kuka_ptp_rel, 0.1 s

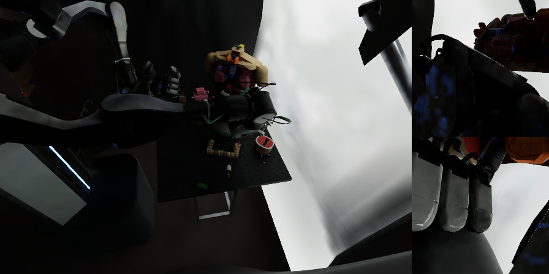R joints -5 -100 139 25 -73 22, 585 -52 170, 63 77 -1, 2 0 100, 42, tips 51 113 75, 54 47 80, 28 80 14, 41 79 -2, 54 79 -14. L joints 59 -74 51 159 89 132, 342 71 262, 13 -3 99, 94 -33 -13, 52, tips 37 -114 76, 38 -35 79, 23 -73 15, 37 -72 0, 52 -72 -12. Camera 352 -564 630, 14 64 -76, 97 -23 -2

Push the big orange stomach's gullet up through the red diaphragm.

R: PTP_REL {A1 0.01, A2 2.19, A3 -3.36, A4 -0.25, A5 0.61, A6 1.03}
R: GRIP(47.0)
L: GRIP(56.9)
